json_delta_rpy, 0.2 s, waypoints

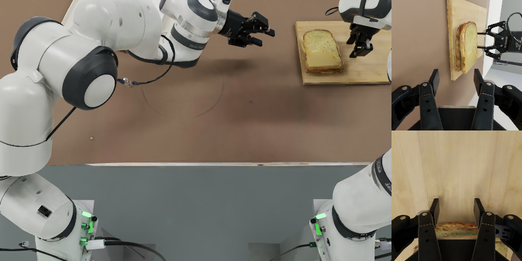R 522 -478 32, -2 4 -100, -100 -1 2, 50. L 516 -191 96, 0 -86 -50, -2 -50 86, 55. Camera -211 16 1063, 40 1 -92, 0 -100 -1

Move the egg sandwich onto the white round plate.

{"right": {"position": {"x": -5.3, "y": 4.0, "z": -1.0}, "rotation": {"roll": 0.3, "pitch": -0.9, "yaw": 0.4}}, "left": {"position": {"x": 2.4, "y": -49.4, "z": -8.6}, "rotation": {"roll": 0.0, "pitch": 1.0, "yaw": 1.4}, "grip": 0.62}}
